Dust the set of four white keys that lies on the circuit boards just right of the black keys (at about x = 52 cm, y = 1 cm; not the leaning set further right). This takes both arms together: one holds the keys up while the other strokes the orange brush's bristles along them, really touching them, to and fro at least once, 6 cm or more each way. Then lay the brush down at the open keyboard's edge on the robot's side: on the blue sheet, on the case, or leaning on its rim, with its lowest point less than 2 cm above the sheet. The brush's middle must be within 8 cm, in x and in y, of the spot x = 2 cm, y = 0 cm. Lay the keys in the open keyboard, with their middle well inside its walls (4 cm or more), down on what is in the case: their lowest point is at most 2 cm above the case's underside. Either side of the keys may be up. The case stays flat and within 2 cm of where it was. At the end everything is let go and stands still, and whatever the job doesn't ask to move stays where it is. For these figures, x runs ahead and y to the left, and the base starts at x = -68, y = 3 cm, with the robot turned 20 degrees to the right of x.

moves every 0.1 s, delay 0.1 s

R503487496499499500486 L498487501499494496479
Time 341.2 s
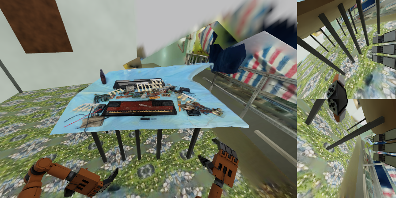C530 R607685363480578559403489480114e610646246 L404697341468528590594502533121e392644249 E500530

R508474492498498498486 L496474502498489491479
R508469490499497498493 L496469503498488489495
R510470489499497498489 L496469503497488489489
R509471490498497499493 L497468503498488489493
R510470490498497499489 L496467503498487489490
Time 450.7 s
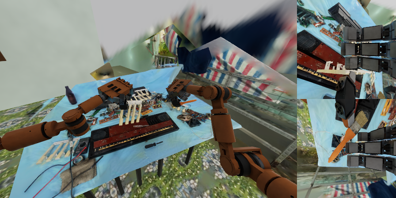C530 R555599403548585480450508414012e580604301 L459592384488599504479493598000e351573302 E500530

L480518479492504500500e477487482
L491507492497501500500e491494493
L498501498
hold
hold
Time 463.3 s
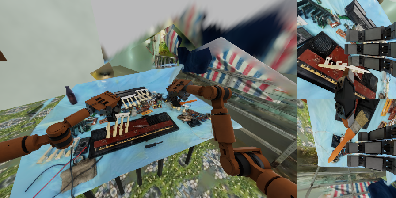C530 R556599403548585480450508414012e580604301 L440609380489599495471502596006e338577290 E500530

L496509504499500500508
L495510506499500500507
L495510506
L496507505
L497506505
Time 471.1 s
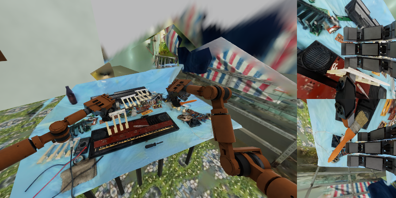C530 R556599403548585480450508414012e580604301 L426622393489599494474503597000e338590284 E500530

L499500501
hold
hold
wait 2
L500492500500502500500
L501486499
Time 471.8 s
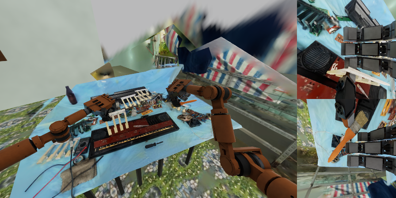C530 R556599403548585480450508414012e580604301 L426622393488599494475503597000e338589284 E500530

L503478497500503500500
L504471497501503500500
L511466490501503500500
L518465482500503500500
L518472479500503500500
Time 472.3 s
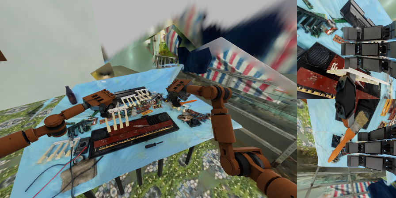C530 R556599403548585480450508414012e580604301 L432608388488599495481503598000e335576287 E500530

L515475480501503500500
L510487485
L506495491
L504497494
L504498494500501500500
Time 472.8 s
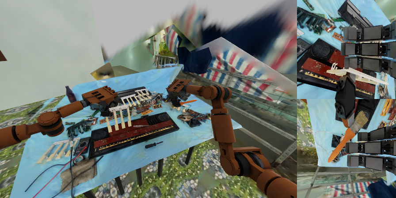C530 R556599403548585480450508414012e580604301 L436601381488599496484502599000e333566287 E500530

L503498494
L503498495
L503499495
L502499496500501500500
L502499497
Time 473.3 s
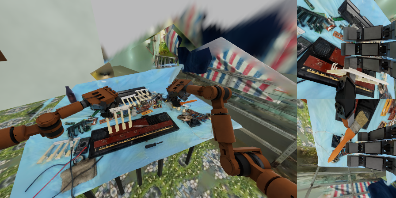C530 R556599403548585480450508414012e580604301 L438601378487599496485502599000e333566287 E500530

L502499497
L502499497
L502499497
L501499498500501500500
L501499498
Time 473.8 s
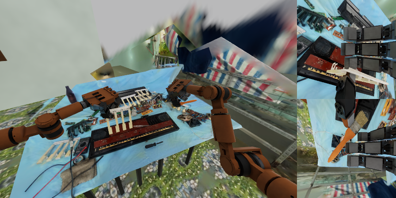C530 R556599403548585480450508414012e580604301 L439600376487599496486502599000e333566287 E500530

L501499498
L501499498
L501499498
L501499498
L501499498500501500500
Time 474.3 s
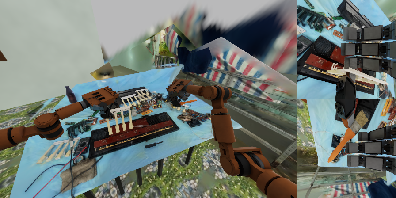C530 R556599403548585480450508414012e580604301 L440600375487599496487502599000e333566286 E500530

L501499498
L501500498
L501500498
L501499498
L501499499
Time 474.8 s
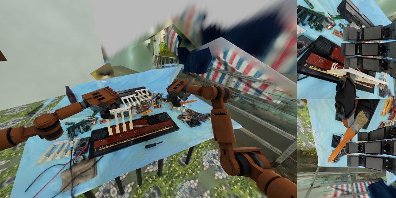C530 R556599403548585480450508414012e580604301 L440600374487599496488502599000e332566286 E500530

hold
hold
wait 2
L500504501500501499500e500506499
L499513502e501519497
L496526504e502533495
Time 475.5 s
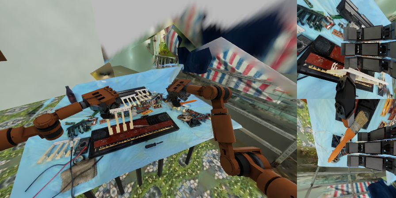C530 R556599403548585480450508414012e580604301 L440601375488599497488501599000e333570285 E500530

L493536504e503539491
L490536503e503536489
L492526501499499501500e502523491
L496512500e501510497
L501503498
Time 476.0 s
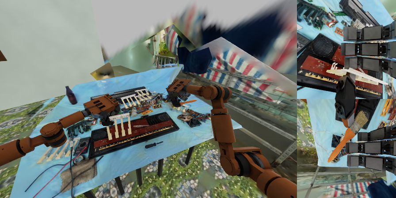C530 R556599403548585480450508414012e580604301 L436615376487599496487502599000e333583282 E500530

hold
hold
hold
L500501500
L500502500
L500502500
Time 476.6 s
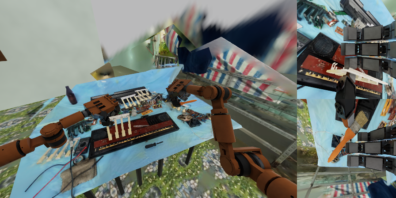C530 R556599403548585480450508414012e580604301 L436615376487599496487502599000e334583282 E500530

L501503500
L501503500
L501502499
L500502499
hold
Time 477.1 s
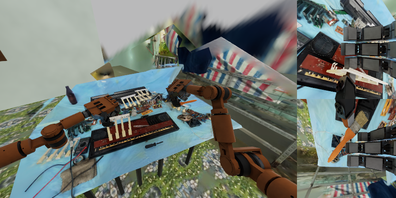C530 R556599403548585480450508414012e580604301 L437616376487599496487502599000e334585282 E500530

L500502500
L500503500
L500503500
L500503499
L500503499
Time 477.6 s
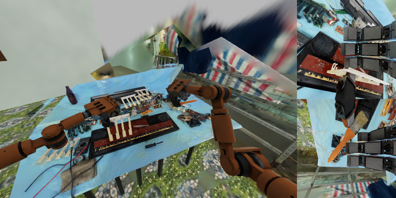C530 R556599403548585480450508414012e580604301 L437617376487599496487502599000e334586281 E500530

L500502500
L500501501500500499514
L500501502500500499506
L499502502500499500500e499496501
L499501501e499494502
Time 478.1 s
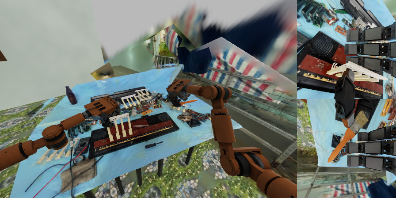C530 R556599403548585480450508414012e580604301 L437618376489599495487503599004e334587281 E500530

L497500503502499502500
L499501502501498500505
L499501502
L499501502500499500506
L499501502501499501506
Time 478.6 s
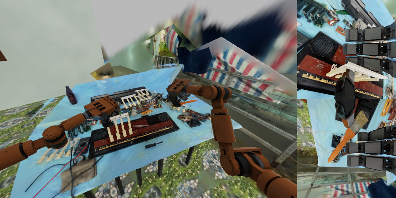C530 R556599403548585480450508414012e580604301 L436618377488599497484502599003e334587281 E500530

L499501502
L499501502500499500500
hold
L499501502501499500505
L499501502501498500505
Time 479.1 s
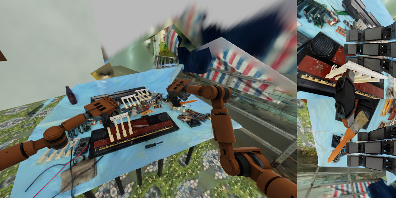C530 R556599403548585480450508414012e580604301 L436618378488599497483501599003e335587281 E500530

L499502502500498500505
L499501502500499500505
L499501502
L499501501501499500500
L499501502
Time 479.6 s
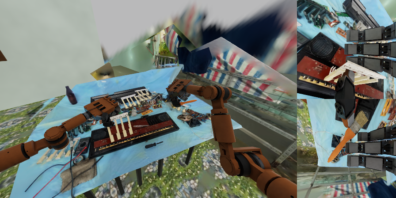C530 R556599403548585480450508414012e580604301 L435618380488599498480499598004e335588281 E500530

L499501502501498500500
L500501502
L499501502
L499502501500499500500
L499502501
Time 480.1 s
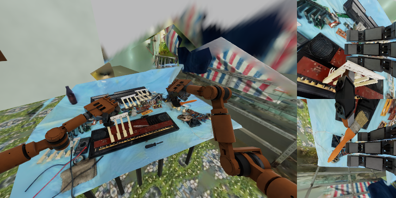C530 R556599403548585480450508414012e580604301 L435619381488599499478498598004e336589281 E500530

L499501502501499500505
L499501502501499500505
L499502501
L500502501500499500500
L499502502500498500500
